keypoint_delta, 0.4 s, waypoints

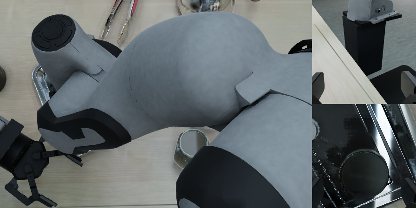R -152 840 302, 1 100 0, 100 -1 -2, 85. L -181 794 118, 81 37 -46, -49 0 -87, 85. Camera 893, 0 94 34, 100 0 0

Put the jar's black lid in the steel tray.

R502440498499499499499500501 L500500500500500500500500500
